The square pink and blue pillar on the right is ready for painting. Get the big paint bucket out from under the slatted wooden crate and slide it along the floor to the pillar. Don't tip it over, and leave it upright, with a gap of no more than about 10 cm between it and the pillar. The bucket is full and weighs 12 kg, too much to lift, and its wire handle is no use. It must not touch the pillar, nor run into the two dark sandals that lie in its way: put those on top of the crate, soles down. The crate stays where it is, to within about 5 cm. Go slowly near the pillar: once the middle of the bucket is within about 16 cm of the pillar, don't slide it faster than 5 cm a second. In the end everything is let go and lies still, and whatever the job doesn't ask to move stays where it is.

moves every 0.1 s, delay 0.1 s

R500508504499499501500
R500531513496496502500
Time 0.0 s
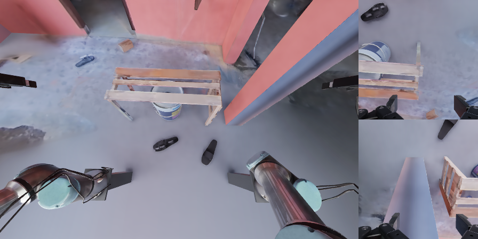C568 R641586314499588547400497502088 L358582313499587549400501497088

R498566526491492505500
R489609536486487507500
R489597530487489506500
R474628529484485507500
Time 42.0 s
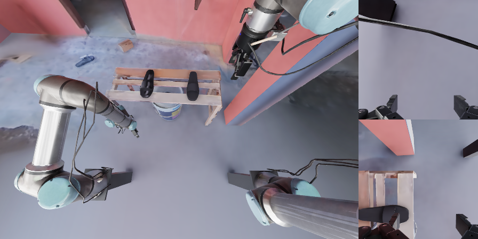C568 R555594339500600500493500400088 L401769319533582453463557573087

L543542614531517479500
L547541623535519478500
L538532599529516482500
L542532610534519481500
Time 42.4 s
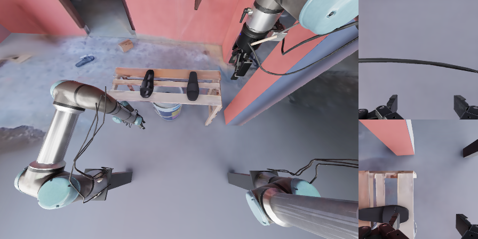C568 R555594339500600500493500400088 L410778343541585467481543588087

L544529616538521480500
L547527625545525479500
L537520599536520484500
L537515598539521484500
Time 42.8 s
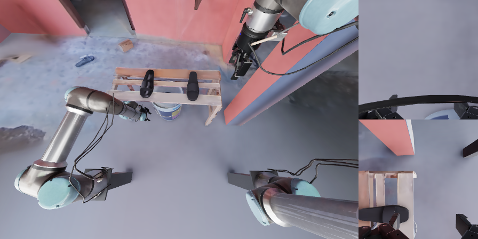C568 R555594339500600500493500400088 L422787374553584489505510599087

L536509594541522486500
L537505595546524486500
L536500592549525486500
L533494583550524488500
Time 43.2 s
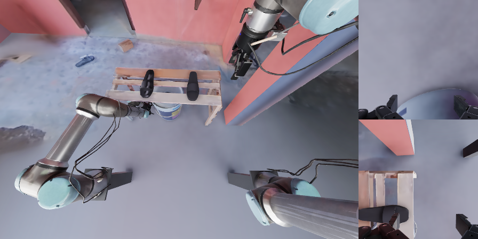C568 R555594339500600500493500400088 L429789394561579504520480596087

L529490572549523489500
L525486559546521491500
L521484547542519493500
L517484537538516495500
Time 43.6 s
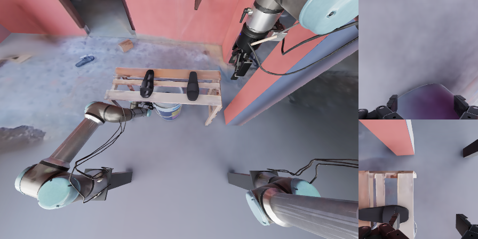C568 R555594339500600500493500400088 L437787413571568521533442574087

L513485527532514496500
L510487520526511497500
L507490513519508498500
L504493508512505499500
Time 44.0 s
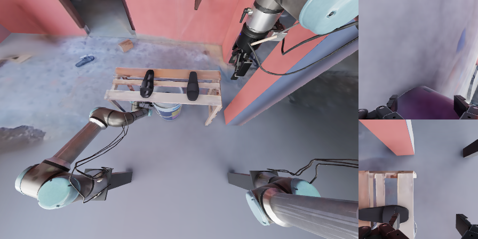C568 R555594339500600500493500400088 L440784421576557530538423551087

L502496504507502500500
L501498502503501500500
hold
hold
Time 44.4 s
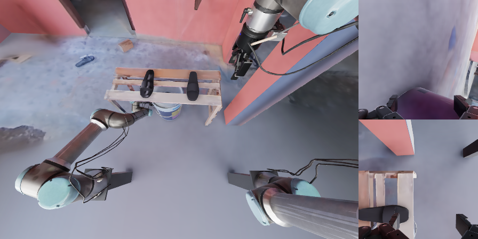C568 R555594339500600500493500400088 L441783422577555532539419544087

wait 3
L501500499
L502500498
L502500497
L503500497
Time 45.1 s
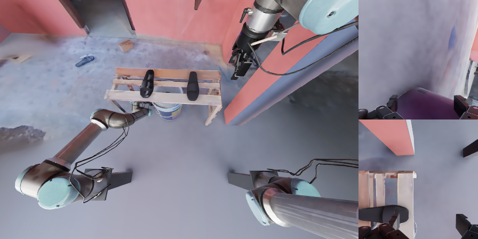C568 R555594339500600500493500400088 L441783422577555532539419544087

L503498499
L503497499
L503497499
L503497499
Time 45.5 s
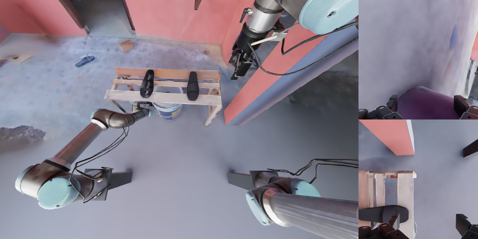C568 R555594339500600500493500400088 L442783421577555532539419544087

L503497499
L504497499
L503497499
L503497499
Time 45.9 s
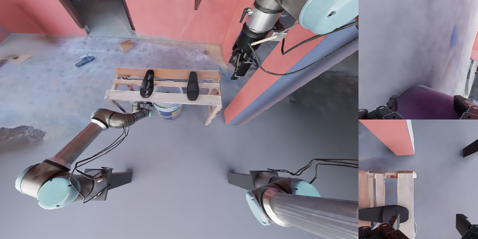C568 R555594339500600500493500400088 L442783420577555532539419544087

L503497499
L503497499
L504496499
L504496499
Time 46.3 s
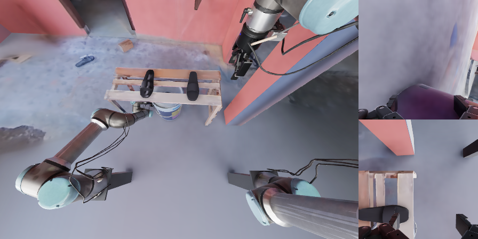C568 R555594339500600500493500400088 L443783420577555532539419544087

L504496499
L503497499
L504497499
L500500500
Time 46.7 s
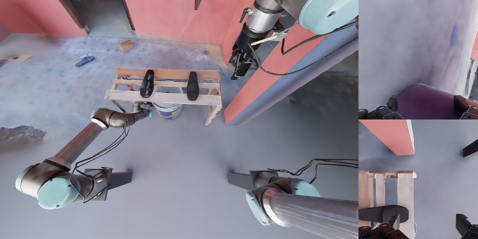C568 R555594339500600500493500400088 L443783419577555532539419544087

hold
L500500501
L499501501
hold
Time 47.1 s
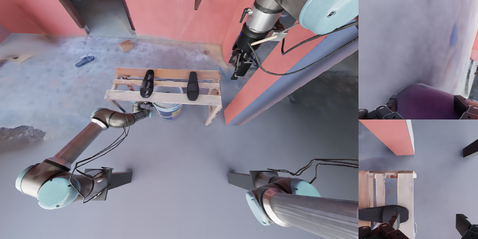C568 R555594339500600500493500400088 L443783419577555532539419544087

L499500500
L501499499
L502498499
L504497498
L505496498
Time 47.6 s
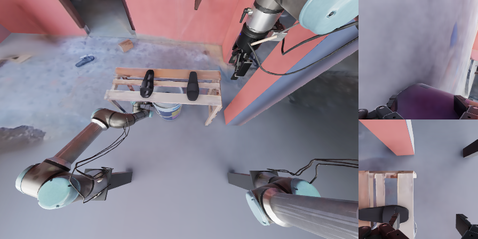C568 R555594339500600500493500400088 L443784419577555532539419544087

L507495498
L508494498
L510494497
L511493497
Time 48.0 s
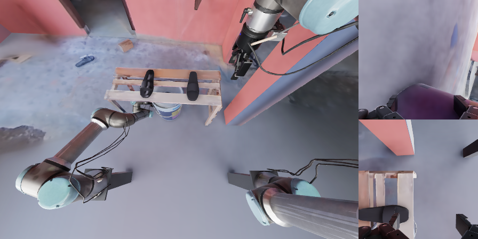C568 R555594339500600500493500400088 L443784419577555533539419544087

L513493496
L514493496
L515492495
L515491495
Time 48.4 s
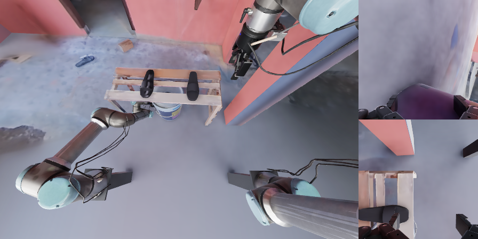C568 R555594339500600500493500400088 L443784419576556533539420545087

L516490494
L516489493
L517488492
L518487491
L519487490
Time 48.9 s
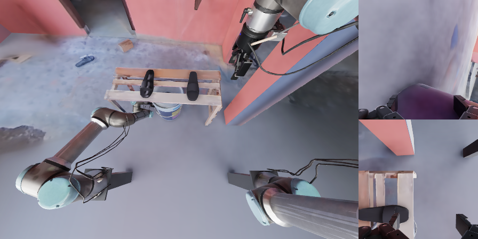C568 R555594339500600500493500400088 L443783419576556533539420545087

L519486489
L520486487
L522486487
L524486486
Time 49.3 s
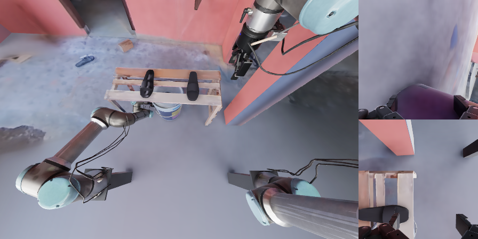C568 R555594339500600500493500400088 L443783419576556534539420545087

L524485484
L526486484500503498500
L527485485501503498500
L528484483501503498500
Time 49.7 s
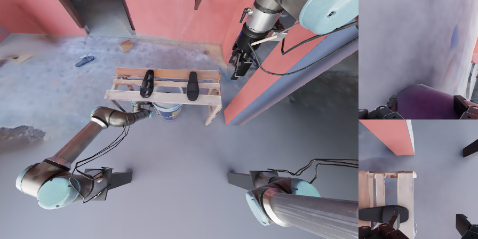C568 R555594339500600500493500400088 L443783419575557534539420546087

L529484483501504498500
L530484483501504498500
L531483481501504498500
L532483482501505497500
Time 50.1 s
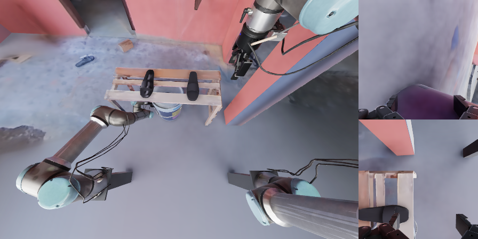C568 R555594339500600500493500400088 L443783418574557535539421546087

L533482481501505497500
L534482480501505497500
L535482480501506497500
L536481480501506497500
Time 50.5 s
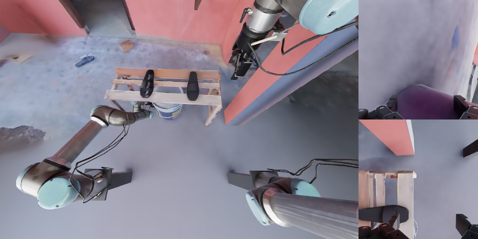C568 R555594339500600500493500400088 L444783418574558535539421547087

L537480478501505497500
L500500500500500500500
hold
L499500500
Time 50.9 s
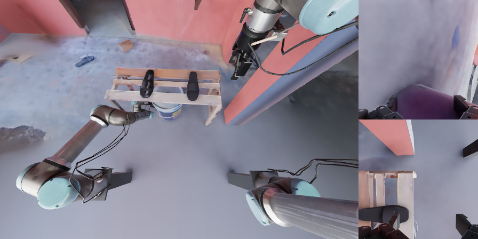C568 R555594339500600500493500400088 L444782417573558535540421547087

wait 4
L499499501500503498500
L499499502499505497500
L501499501498508495500
L502502499497510494500
L504502498498508495500
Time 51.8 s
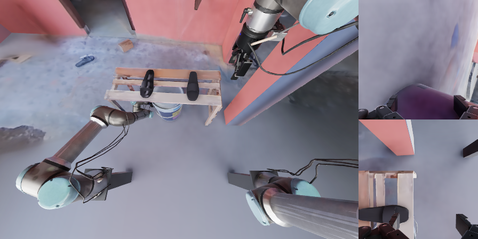C568 R555594339500600500493500400088 L444782418576557532540421546087

L505501498498505497500
L505501498499503498500
L506501498
L506501498
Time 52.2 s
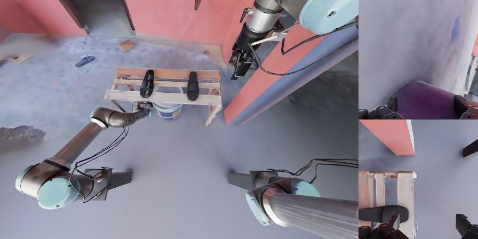C568 R555594339500600500493500400088 L444782418579554528539420545087

L506500497
L507500497
L507499496
L508499496
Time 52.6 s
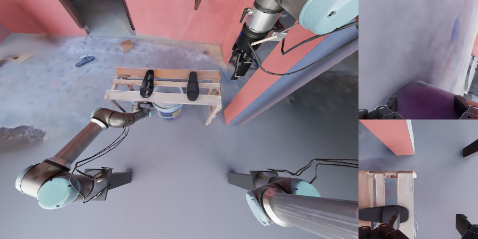C568 R555594339500600500493500400088 L445782418579554528539420545087

L508498496
L509498496
L510497495
L511497495
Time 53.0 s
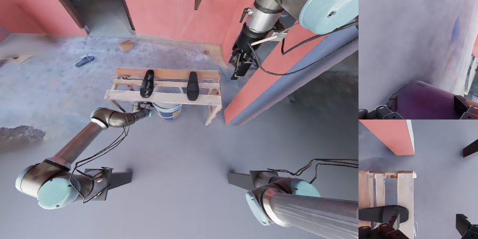C568 R555594339500600500493500400088 L445782418579555528539420546088

L511496495
L512496494
L513495494
L514495493
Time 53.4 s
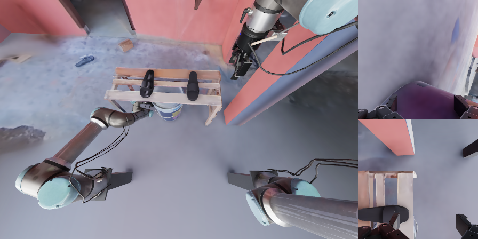C568 R555594339500600500493500400088 L445782418578555529539420546088

L514495493
L515495492
L516494491
L517494490
L517494489
L518494488
L519494487
L520493487
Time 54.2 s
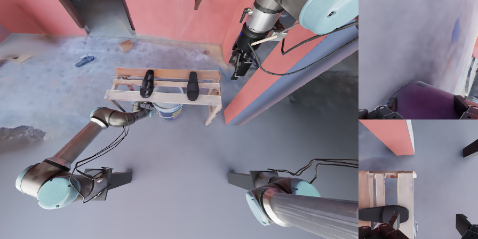C568 R555594339500600500493500400088 L445782418578555529539420546087

L520493485
L521493485500503499500
L523493485500503499500
L523492484500503499500
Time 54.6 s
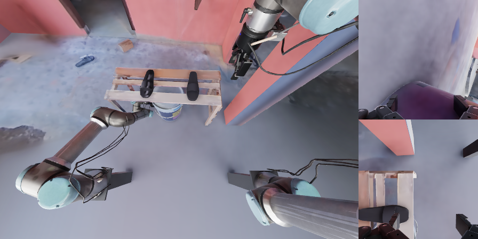C568 R555594339500600500493500400088 L445782417577556530539421547087

L524492483500504498500
L525492483500504498500
L526492482501504498500
L528492482501504498500
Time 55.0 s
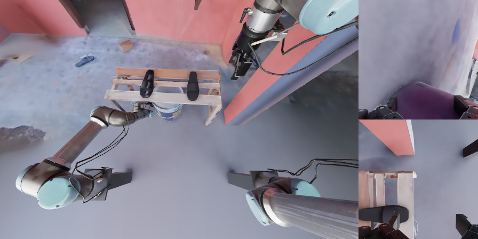C568 R555594339500600500493500400088 L445782417577556530539421547087

L529492482501505498500
L529492481501504498500
L530492480500505497500
L531491480500505497500
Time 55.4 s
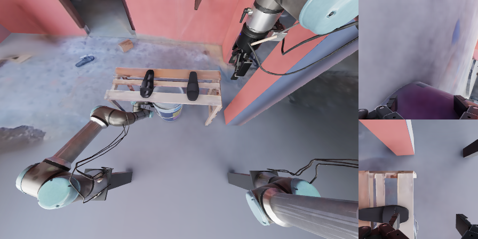C568 R555594339500600500493500400088 L445782416577556531539421547087

L531491479500505497500
L532491479500506497500
L533490478500506497500
L534490477500506497500
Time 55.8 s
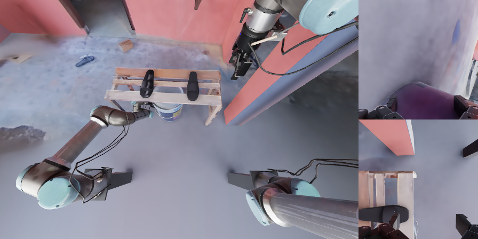C568 R555594339500600500493500400088 L445782416577556531539421547087

L534490477500506497500
L535490477500506497500
L536489476500506497500
L535489477500507497500
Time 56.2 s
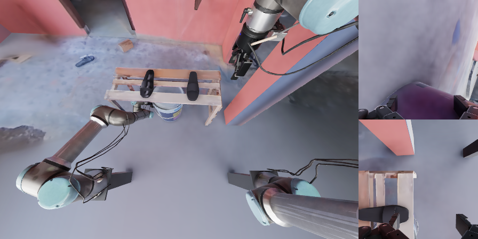C568 R555594339500600500493500400088 L445782416576557531539421548087

L536489477500507497500
L536489476500506497500
L536489476500507496500
L537488476500507496500
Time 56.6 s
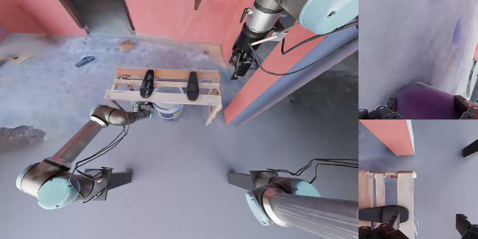C568 R555594339500600500493500400088 L445782415576557531539421548087

L537488475501507497500
L537488476500507496500
L537488475501507497500
L536487475500506497500
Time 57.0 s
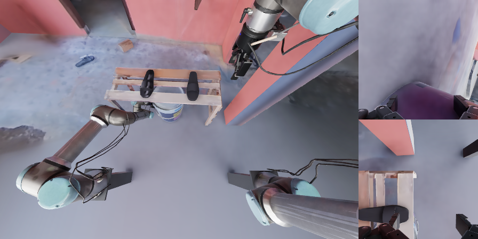C568 R555594339500600500493500400088 L446782415576557531539421547087

L536487475500506497500
L536487474500505497500
L537487475501506496500
L537487475501506497500
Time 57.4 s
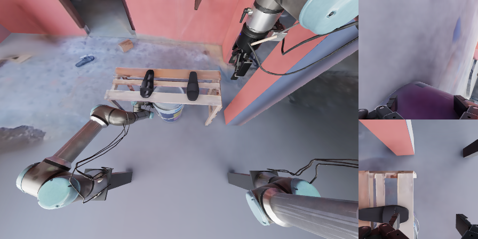C568 R555594339500600500493500400088 L446782414576557531539421548087

L536487475501506497500
L535487475501506497500
L535487476500506497500
L534487476500506497500
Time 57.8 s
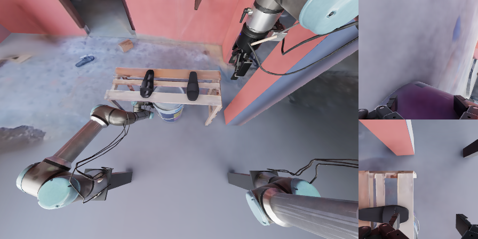C568 R555594339500600500493500400088 L447782414577557531539421547087

L534487477500506497500
L533486477500505497500
L532486478501505497500
L531486478501505497500
